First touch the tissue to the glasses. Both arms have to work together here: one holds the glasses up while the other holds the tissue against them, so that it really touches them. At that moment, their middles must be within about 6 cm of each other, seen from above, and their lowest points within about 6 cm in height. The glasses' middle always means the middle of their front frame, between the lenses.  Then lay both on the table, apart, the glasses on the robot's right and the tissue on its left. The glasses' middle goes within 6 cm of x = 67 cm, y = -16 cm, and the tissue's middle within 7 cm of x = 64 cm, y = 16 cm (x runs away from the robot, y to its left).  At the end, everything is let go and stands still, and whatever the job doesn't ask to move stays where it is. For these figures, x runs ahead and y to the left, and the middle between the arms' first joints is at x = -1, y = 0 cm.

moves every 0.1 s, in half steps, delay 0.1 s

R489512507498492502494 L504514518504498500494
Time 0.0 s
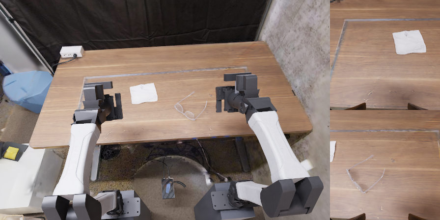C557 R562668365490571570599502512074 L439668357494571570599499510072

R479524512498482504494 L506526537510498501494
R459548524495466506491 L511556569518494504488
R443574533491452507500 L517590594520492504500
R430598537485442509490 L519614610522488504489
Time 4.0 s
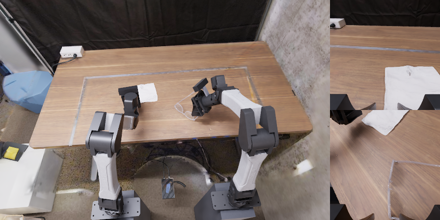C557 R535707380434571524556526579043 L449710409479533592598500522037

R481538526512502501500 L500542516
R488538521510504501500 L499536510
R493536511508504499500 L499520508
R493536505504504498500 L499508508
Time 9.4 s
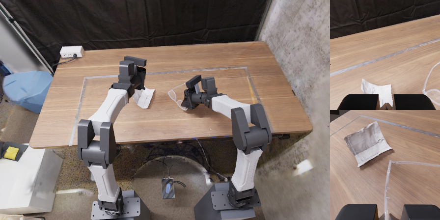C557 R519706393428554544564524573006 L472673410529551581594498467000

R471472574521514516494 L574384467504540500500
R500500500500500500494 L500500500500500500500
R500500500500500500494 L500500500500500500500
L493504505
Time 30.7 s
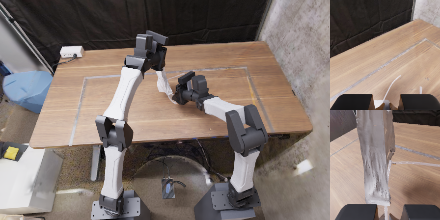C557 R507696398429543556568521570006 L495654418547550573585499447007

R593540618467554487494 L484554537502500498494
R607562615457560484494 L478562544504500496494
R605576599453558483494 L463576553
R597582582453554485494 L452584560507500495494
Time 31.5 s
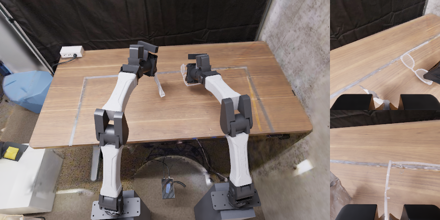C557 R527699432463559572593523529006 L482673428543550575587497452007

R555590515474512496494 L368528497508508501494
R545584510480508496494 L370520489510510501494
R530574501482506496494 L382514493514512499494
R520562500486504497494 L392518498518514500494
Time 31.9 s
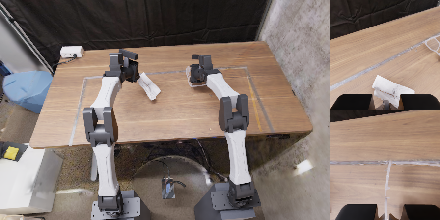C557 R533707436469565569595523522006 L458685428540553574589494455007

R516546502490502499494 L401536506520512500494
R516538502490502499494 L408558515520512498494
R516536502492502499494 L422582521518512498494
R516536502492502499494 L431606524512512497494
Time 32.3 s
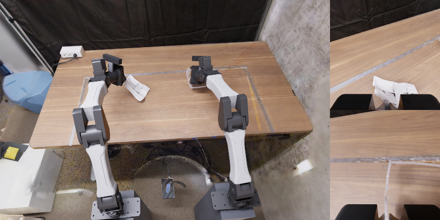C557 R533709436469566568595523521006 L439691430540548578590497456007

R516536502492502499494 L448608519510510497494
R516536502492502499494 L460594518510510497494
R514532501492502499494 L472564517514510497494
R512524499492502499494 L478542518516510500494
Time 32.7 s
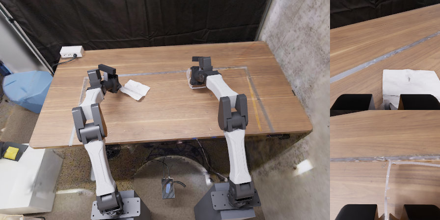C557 R534711436469567568595523520006 L430709432541548578590495456007

R506510497 L482522516516508500494
L485510515514508501494
R496494498 L489496513514508501494
R496494500 L491488511514508501494
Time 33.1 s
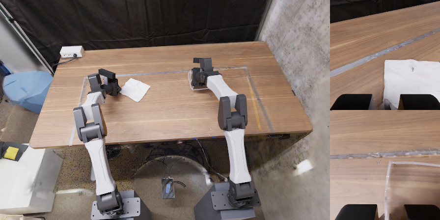C557 R536714436471569566596523518006 L428716433542546578589494455007

R496496500 L491482509514508501494
R496496500 L491484507512506501494
R496498500 L491486507510506501494
L491486505510506501494
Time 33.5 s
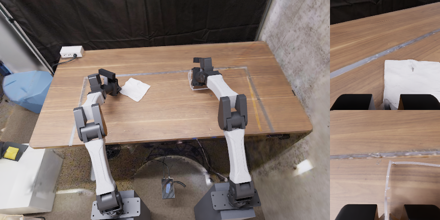C557 R536714436471569566596523518006 L428716434543545579589495455007

L492488503508506501494
L494494503506504501494
hold
hold
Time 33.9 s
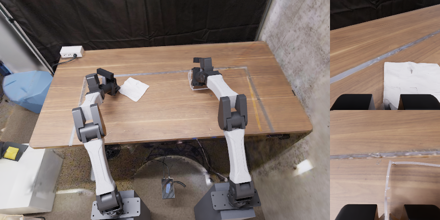C557 R536714436471569566596523518006 L427714435544542579588497453007

L506502499
L504502498
L504502498
L504502498
L504502498
L504502498
L504502498
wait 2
R500498500500500500535 L500502498498498500535
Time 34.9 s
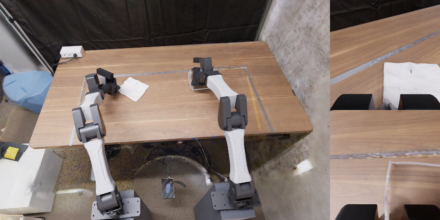C557 R536714436471569566596523518006 L427714435544541579588497452007

R500498500502500500535 L500502498498500500535
R500498500500500500529 L498504498498498500530
R500498500500500500508 L498502498498498500508
hold
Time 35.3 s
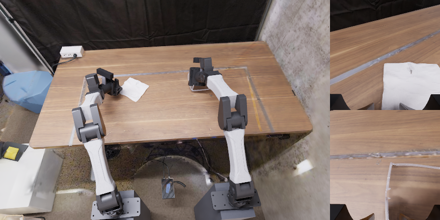C557 R536714436471569566596523518041 L427714435544541579588497452043

hold
L498504498
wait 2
R504482498 L498484496
R508466499 L496466496
R515434487 L488434481
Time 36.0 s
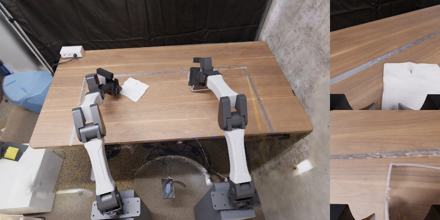C557 R536714436471569566596523518040 L427714435544542579588497452040

R518402478 L481398466
R524382458 L471374447
R529366445508500501500 L455354429508500503500
R528384440508498501500 L450372433512502503500
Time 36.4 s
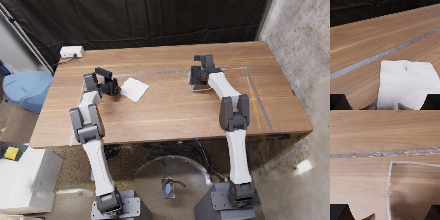C557 R537706432471571565596523518040 L426709430544545578588494453040

R522420444 L458404438510504503500
R514468463 L480446458504506500500
R509502473494496499500 L503474470500508500500
R508514483494496499500 L514480479500508498500
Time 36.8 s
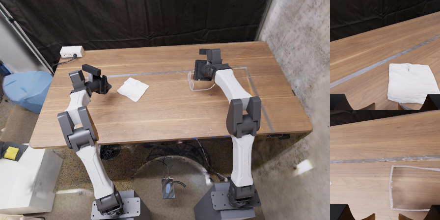C557 R539691426471567568596523518040 L417696423541542581590498456040

R507510487 L516478483502508498500
R507508487 L513472485502508498500
R507508487 L513466489504508500500
R507504489 L511466491504506500500
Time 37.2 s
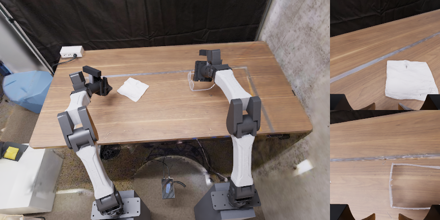C557 R540693425471568567596523518040 L418698422543543579589496455040

R505496492 L509466495506504501500
R500490496 L504476498
R498488498 L500494500
R498488498 L500508500
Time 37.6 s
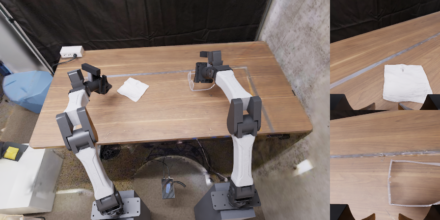C557 R541694424470569566595523518040 L419692421544541580588497452040

R498490500 L498514502
R498494500 L498512502
L498510502
L498510502
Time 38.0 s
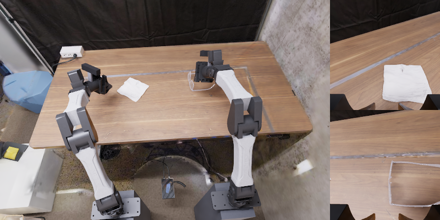C557 R541693424470569566595523519040 L419692421545541580588497452040

L498508502
L498508502
L498508502
L498508502
L500508502
L500508502
L498508502
L498508502
L498508502
L500506502
L500506502
L498508502
L498508502
L498506500
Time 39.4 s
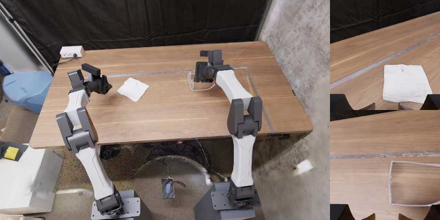C557 R541693424470569566595523519040 L419693421544541580588498452040

done
